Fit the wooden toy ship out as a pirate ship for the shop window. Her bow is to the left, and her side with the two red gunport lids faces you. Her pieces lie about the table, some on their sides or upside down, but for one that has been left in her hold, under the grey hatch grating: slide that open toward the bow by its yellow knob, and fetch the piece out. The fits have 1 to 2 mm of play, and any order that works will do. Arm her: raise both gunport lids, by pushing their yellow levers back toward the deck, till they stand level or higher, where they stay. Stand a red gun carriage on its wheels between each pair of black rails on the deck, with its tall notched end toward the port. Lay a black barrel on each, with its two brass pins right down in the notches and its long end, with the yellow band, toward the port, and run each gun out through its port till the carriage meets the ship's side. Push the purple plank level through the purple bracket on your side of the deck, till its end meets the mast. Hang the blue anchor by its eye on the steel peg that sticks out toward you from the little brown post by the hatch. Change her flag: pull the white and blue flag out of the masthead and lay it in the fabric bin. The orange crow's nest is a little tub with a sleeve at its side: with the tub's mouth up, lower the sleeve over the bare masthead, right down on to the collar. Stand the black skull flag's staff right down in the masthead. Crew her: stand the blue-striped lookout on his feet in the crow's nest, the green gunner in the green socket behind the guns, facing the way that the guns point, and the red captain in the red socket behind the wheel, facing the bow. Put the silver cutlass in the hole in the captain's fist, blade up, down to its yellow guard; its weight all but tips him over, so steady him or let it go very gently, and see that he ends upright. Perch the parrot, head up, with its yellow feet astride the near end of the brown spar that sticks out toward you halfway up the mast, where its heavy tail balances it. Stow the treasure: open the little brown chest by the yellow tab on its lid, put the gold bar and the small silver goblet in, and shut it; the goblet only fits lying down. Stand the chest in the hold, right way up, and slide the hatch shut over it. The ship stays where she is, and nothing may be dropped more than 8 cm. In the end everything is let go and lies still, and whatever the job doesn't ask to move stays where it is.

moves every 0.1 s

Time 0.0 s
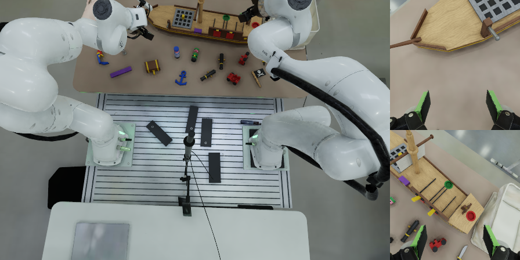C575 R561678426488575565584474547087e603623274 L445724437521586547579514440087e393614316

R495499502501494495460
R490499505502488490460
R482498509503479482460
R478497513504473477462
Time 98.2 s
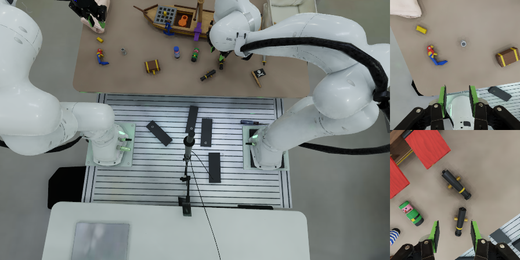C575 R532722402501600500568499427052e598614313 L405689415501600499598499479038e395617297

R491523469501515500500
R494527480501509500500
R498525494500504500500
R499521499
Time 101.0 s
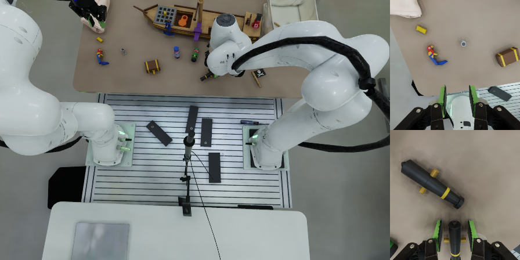C575 R529747394500600500556500417038e592615319 L405689415501600499598499479038e395617297

R500501500500500500460
R500500500500500500467
R500499500500500500477
R500499500500500500480
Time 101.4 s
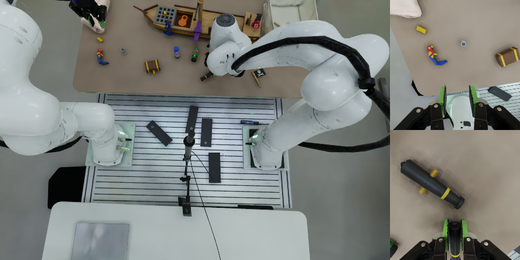C575 R529747394500600500556500417020e592615319 L405689415501600499598499479038e395617297

R500488501500500500480
R501478501500500500480
R503470506500498500490
R506471511500496499490
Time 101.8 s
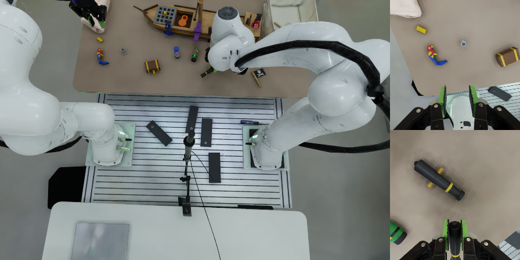C575 R529738395500600500558500418020e596615315 L405689415501600499598499479038e395617297

R510464527500493499490
R514454537500489499490
R516446542500488500490
R516448540500488500490
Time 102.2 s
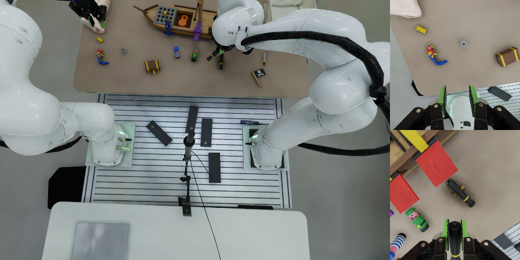C575 R535719410499600501569501428020e597615316 L405689415501600499598499479038e395617297

R515457542500487499490
R516464546500486499490
R516475551500484499490
R518479553500483500490
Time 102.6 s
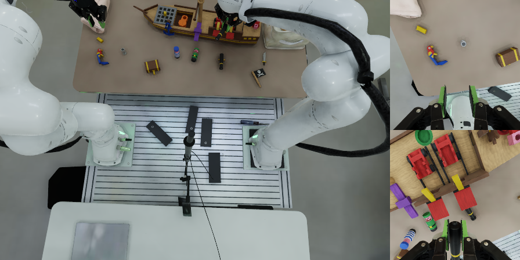C575 R542705429499600502584502446020e594616324 L405689415501600499598499479038e395617297

R520488557499482500490
R520494561499480500490
R516500554499482500490
R512501546500486500490
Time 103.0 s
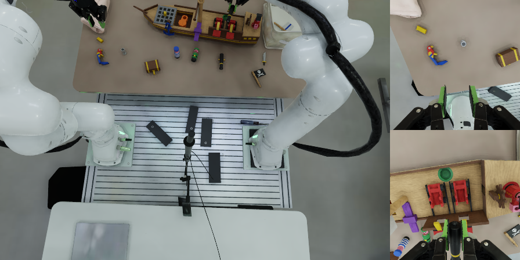C575 R549704452499600501595502470020e586621339 L405689415501600499598499479038e395617297

R505504533500490500490
R500508527500492500490
R491517520500495500490
R487520517500497500490
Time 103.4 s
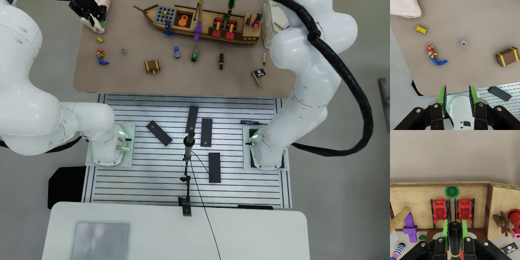C575 R548708463499600502598502480020e582626349 L405689415501600499598499479038e395617297

R480526513
R476530512
R480530508
R488526503e498508510
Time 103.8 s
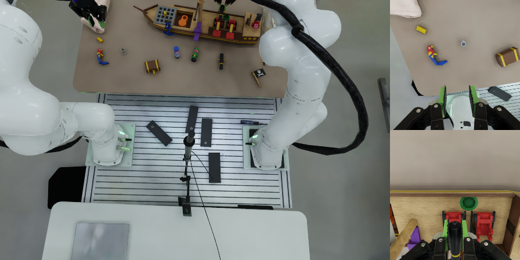C575 R540721466499600501598502481020e577631355 L405689415501600499598499479038e395617297

R496519499e503502505
R500516497
R501510498
R500503499
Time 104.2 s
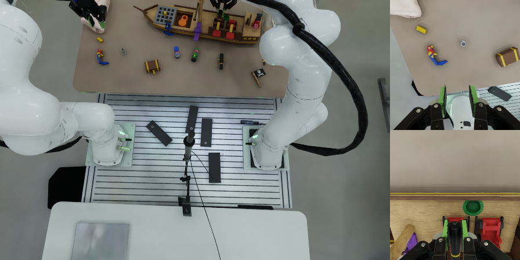C575 R539726466498600501598502481020e577632356 L405689415501600499598499479038e395617297

R501499500
R502499500
hold
hold
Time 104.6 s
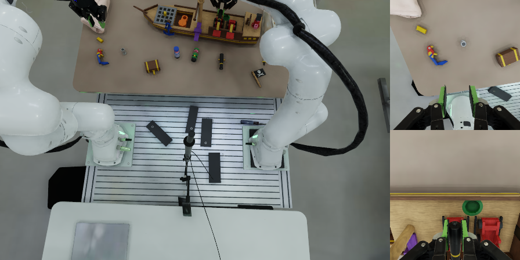C575 R539726466498600501598502481020e577632356 L405689415501600499598499479038e395617297

hold
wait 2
R501501498
R501501495
R500501494
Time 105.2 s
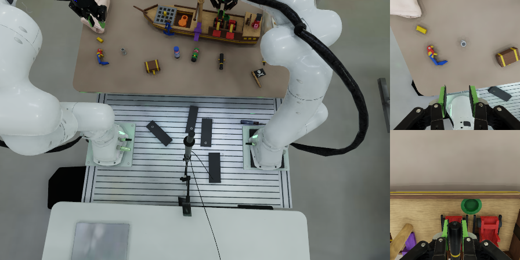C575 R539726464499600501598502481020e578631355 L405689415501600499598499479038e395617297

R499501494
R498501494
R498501494
R498501493
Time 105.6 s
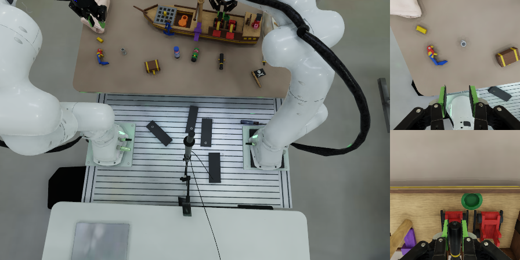C575 R539726462499600501598502481020e578630353 L405689415501600499598499479038e395617297

R499503493
R499502496
R500503499
R500504500
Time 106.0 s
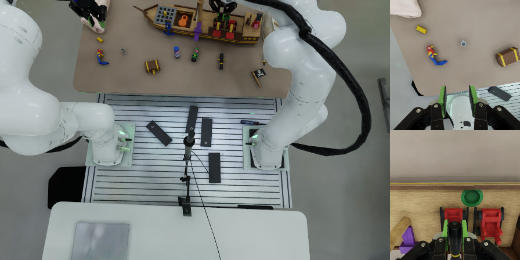C575 R539727460499600501598502481020e579629352 L405689415501600499598499479038e395617297

R500506500
R499506501
R499507501
R499507501
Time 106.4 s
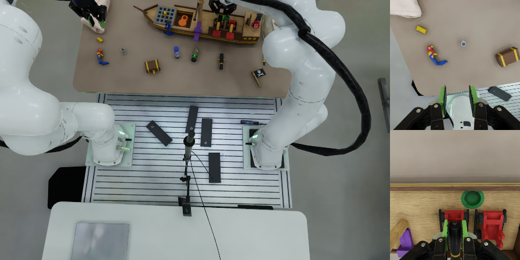C575 R539729460499600501598502481020e578629352 L405689415501600499598499479038e395617297

R500504501
hold
hold
hold
R498500495
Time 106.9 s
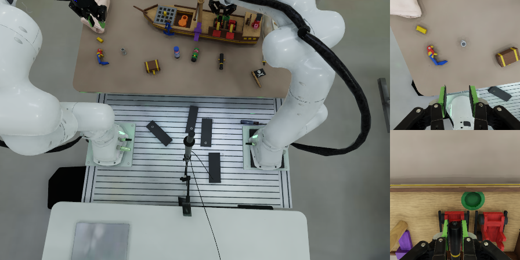C575 R539730460499600501598502481020e578629353 L405689415501600499598499479038e395617297

R497500489
R497500485
R498500486
R498501488
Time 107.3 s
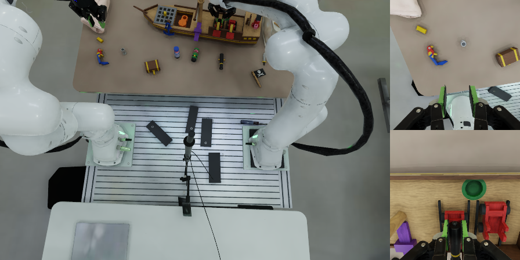C575 R537730455498600501598502481020e579627349 L405689415501600499598499479038e395617297

R498501489
R498500491
R500500495
R499500496
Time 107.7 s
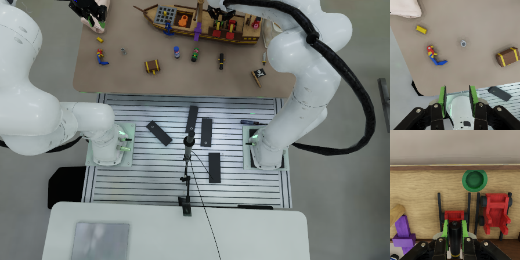C575 R537730452498600501598502481020e580626347 L405689415501600499598499479038e395617297

R499501494
R498500492
R499500492
R500500496
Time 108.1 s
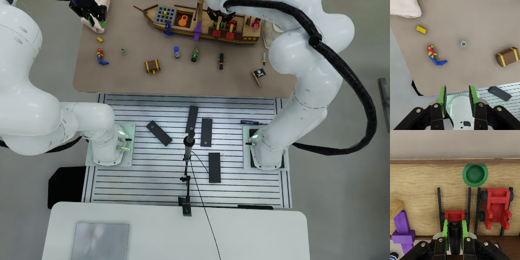C575 R536730450498600502598502481020e580625346 L405689415501600499598499479038e395617297

R500501498
R500501498
R500501498
R500501498
R500501498
R500501498
R500501498
R500501498
R500501498
R500501498
R500501498
R500501498
R500501498500500499516
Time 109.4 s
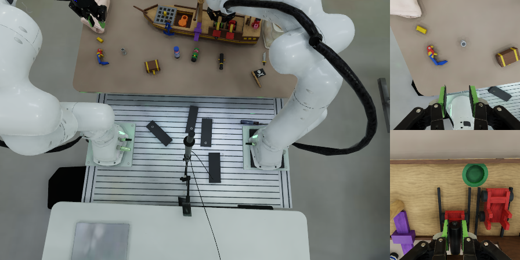C575 R536730450498600502598502481020e580625345 L405689415501600499598499479038e395617297

R500501498500500499516
R500501498500500499516
R499499499500500501508
R497487499
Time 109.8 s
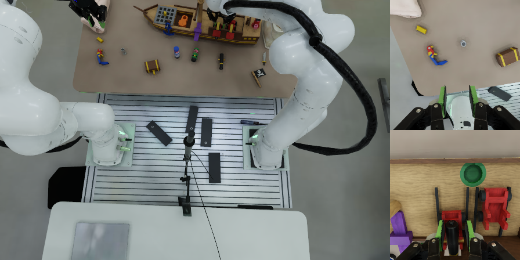C575 R537730449500600502598500480036e580625345 L405689415501600499598499479038e395617297

R497475500
R499461497
R502457500
R504465498
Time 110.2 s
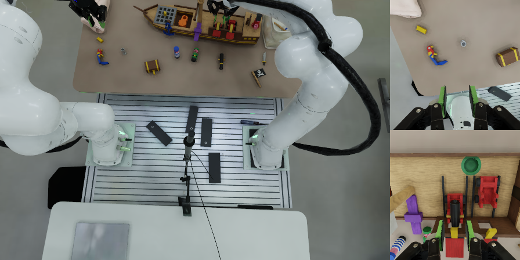C575 R536715447498600501598502481036e583622340 L405689415501600499598499479038e395617297

R503474495
R503486488503499499500
R504491483504498499500
R506497470506498499500
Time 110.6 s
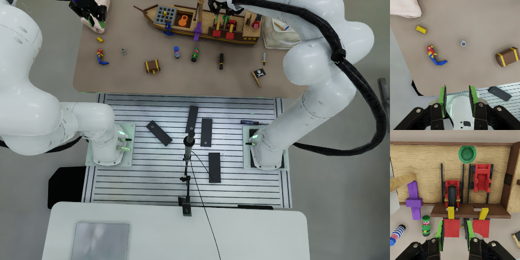C575 R536710441499600503599501483036e586619334 L405689415501600499598499479038e395617297

R507500462507497498500
R507508458508496498500
R506512462507497499500
R506523468506498500500
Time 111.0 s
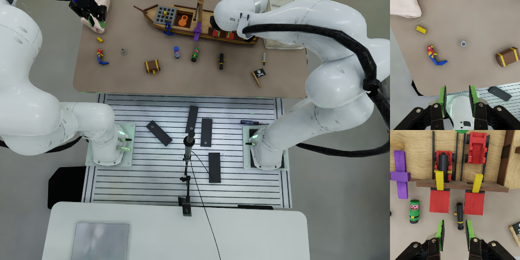C575 R538712423501599510599500488036e596615318 L405689415501600499598499479038e395617297

R505529470506497499500
R504531474506497499500
R503528479505498500500
R502525490504499500500
